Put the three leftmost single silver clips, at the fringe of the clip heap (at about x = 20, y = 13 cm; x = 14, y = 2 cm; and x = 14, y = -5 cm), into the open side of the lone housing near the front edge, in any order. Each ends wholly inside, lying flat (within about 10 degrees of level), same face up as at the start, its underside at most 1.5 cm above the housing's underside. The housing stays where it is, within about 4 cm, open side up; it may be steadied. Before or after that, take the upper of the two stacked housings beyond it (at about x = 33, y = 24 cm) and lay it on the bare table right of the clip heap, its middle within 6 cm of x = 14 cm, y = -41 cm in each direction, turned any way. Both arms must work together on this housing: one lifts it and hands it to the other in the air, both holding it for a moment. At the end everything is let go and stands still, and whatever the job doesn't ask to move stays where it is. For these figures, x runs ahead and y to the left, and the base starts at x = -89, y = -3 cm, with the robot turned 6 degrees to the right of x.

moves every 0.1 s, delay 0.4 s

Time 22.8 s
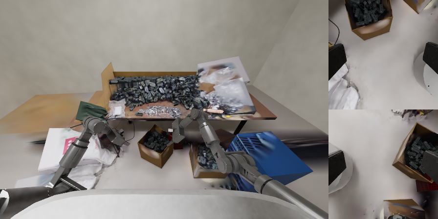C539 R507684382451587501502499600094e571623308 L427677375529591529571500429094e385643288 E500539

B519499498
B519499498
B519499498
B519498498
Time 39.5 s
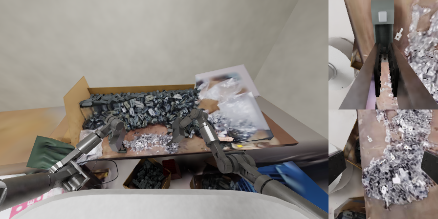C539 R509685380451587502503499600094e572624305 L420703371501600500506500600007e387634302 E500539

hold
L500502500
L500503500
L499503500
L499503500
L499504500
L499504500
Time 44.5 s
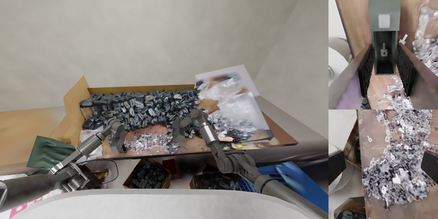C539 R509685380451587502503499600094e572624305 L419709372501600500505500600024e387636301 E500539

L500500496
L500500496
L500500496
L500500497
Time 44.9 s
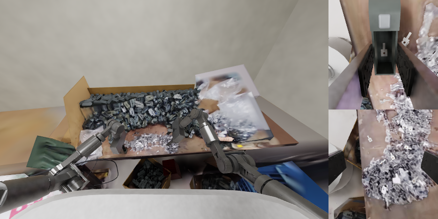C539 R509685380451587502503499600094e572624305 L420709370501600500505500600024e387636300 E500539

L500501497
L499500496
L499500496
L500500496
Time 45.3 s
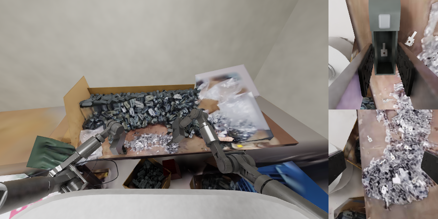C539 R509685380451587502503499600094e572624305 L420709368501600500505500600024e386637299 E500539

L500500498
hold
hold
L500500500500500501514
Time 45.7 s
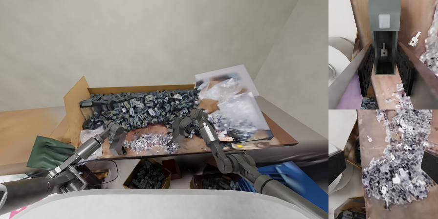C539 R509685380451587502503499600094e572624305 L420709367501600500505500600024e386638298 E500539

L500500499500500501508
hold
hold
hold
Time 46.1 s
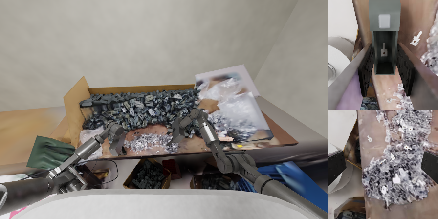C539 R509685380451587502503499600094e572624305 L420709367501600500505500600028e385638298 E500539

hold
hold
hold
hold
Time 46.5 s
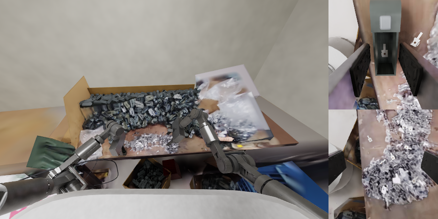C539 R509685380451587502503499600094e572624305 L419709367500600500505500600033e385638298 E500539

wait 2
L500495500
L500490500
L500488504500504500500
L499488506500507499500
L499491505501505500500
L498497506500506500492
L499500508500509500492
L498499509500508500500
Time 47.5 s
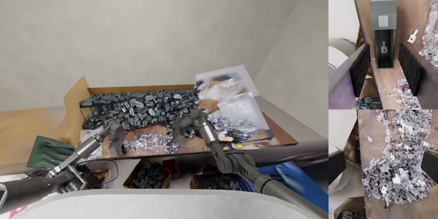C539 R509685380451587502503499600094e572624305 L420705368501600500510500599033e385637299 E500539

L499499506500506500500
L499500506500506500494
L499501506500507500494
L499501506500506500500
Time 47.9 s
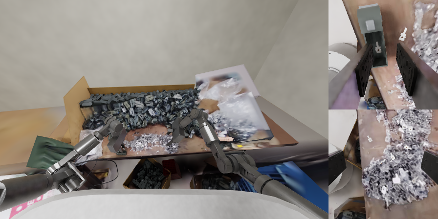C539 R509685380451587502503499600094e572624305 L419704370501600500520500598027e384635301 E500539

L499500505500506500500
L499500505500505500500
L499500504500503500500
L500501503501503500500
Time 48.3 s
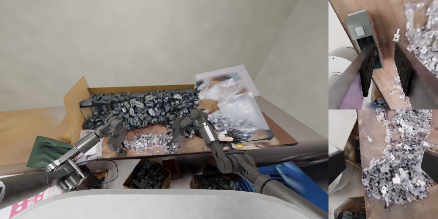C539 R509685380451587502503499600094e572624305 L419704372501600500529500596023e383632304 E500539

L500502503501504500500
L499502503500504500500
L500502503500504500500
L500502503500504500500
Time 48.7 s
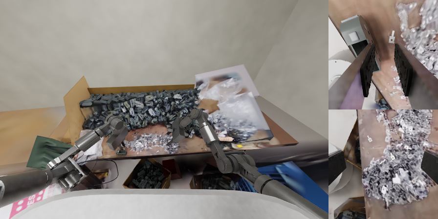C539 R509685380451587502503499600094e572624305 L419704374501600500536500593022e383631305 E500539

L499502503500504500500
L499501503500504500500
L500501503500504500500
L500502503500504500500
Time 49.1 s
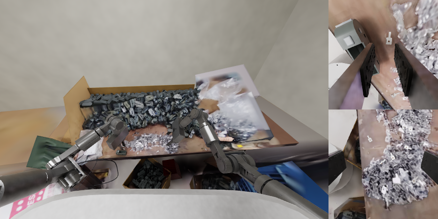C539 R509685380451587502503499600094e572624305 L419705375500600500542499591022e383630306 E500539

L499502503500504500500
L500502502
hold
hold
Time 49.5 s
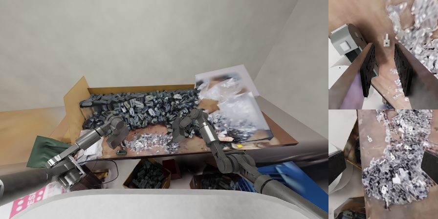C539 R509685380451587502503499600094e572624305 L418706377500600500547499589022e383629307 E500539

hold
hold
L499506502500501500495
L497512503500502500495
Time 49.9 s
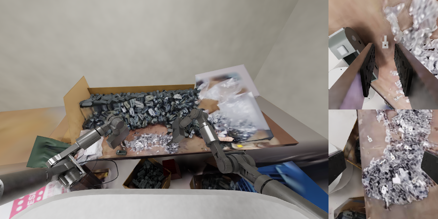C539 R509685380451587502503499600094e572624305 L418706377500600500549500587022e383629307 E500539

L498508502
L499508501
L499512500
L500511500
L501508500
L500505500
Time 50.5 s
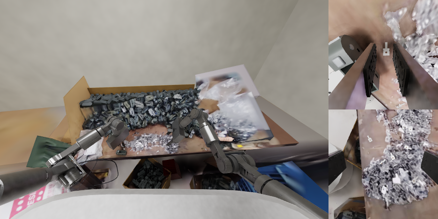C539 R509685380451587502503499600094e572624305 L417710378500600500550500587019e383629308 E500539

L500504500
L500503500
L500503500
L500501500
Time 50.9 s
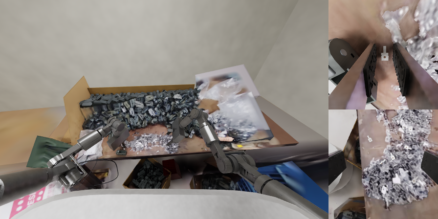C539 R509685380451587502503499600094e572624305 L417713378500600501550499586019e384629307 E500539

L501499500
L500500500500500500482
L500500500500500500482
L500500500500500500494
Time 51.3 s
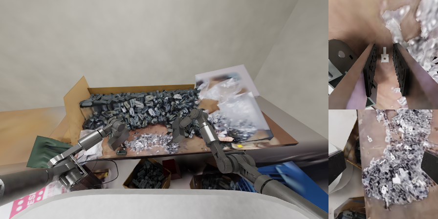C539 R509685380451587502503499600094e572624305 L417714379500600501550499586019e384629307 E500539

L500500500500500500494
L500500500500500500494
L500496499
L500491500
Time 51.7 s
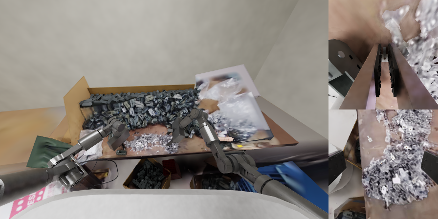C539 R509685380451587502503499600094e572624305 L417714379500600501550499586007e384629307 E500539

L500488500
L500487500
L500486501
L499488501
L499488500
L500486500
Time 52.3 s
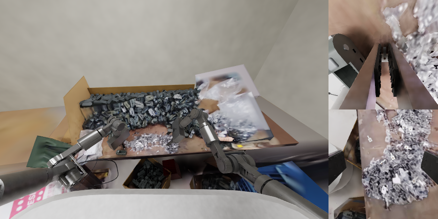C539 R509685380451587502503499600094e572624305 L417710378500600500551500586007e384629308 E500539

L500488500
L500495500
hold
hold
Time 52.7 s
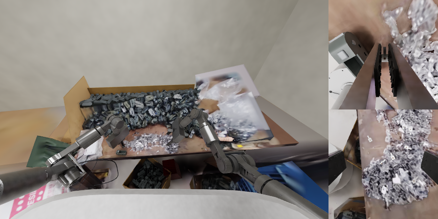C539 R509685380451587502503499600094e572624305 L417705378500600500551500586007e383628308 E500539

hold
L500500499500498500494e500501499
L502500495500493500494e499504496
L503500489500487500494e499507493
L504500485500483500494e499510490
L503501483500480500494e499512488
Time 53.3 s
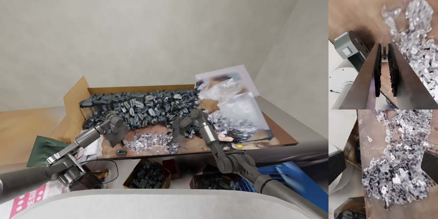C539 R509685380451587502503499600094e572624305 L417703378500600500550500587007e382628308 E500539

L503500483500480500494e499512487
L503500484499481500494e499511489
L502500487500485500494e499508491
L501500491500491500494e498506493
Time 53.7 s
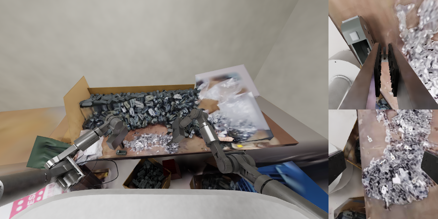C539 R509685380451587502503499600094e572624305 L419703373500600501527499596007e382631305 E500539

L500500496500496500494e499503497
hold
hold
hold
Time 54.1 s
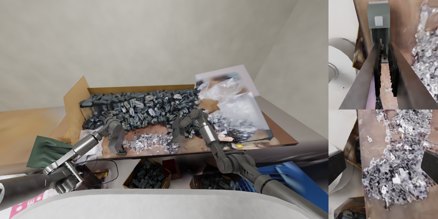C539 R509685380451587502503499600094e572624305 L420703367500600500506500600007e381634301 E500539

hold
L500502500
L500503500
L500504499
L500504500
L500504500
L501503500
L501503499
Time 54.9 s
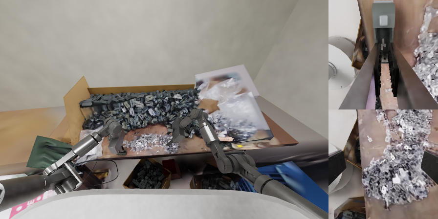C539 R509685380451587502503499600094e572624305 L420703367501600500505500600007e381635300 E500539

L501503500
L501504500
L501504500
L500502500
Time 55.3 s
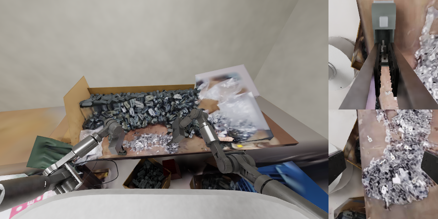C539 R509685380451587502503499600094e572624305 L420705367500600500504499600007e381635300 E500539

hold
hold
hold
hold
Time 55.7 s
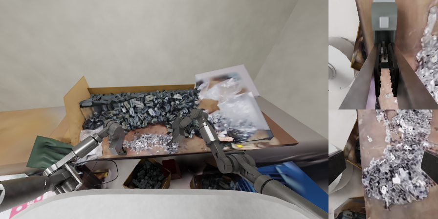C539 R509685380451587502503499600094e572624305 L420706367500600500504500600007e381635300 E500539

L500500500500500500514
L500500500500500500507
hold
hold
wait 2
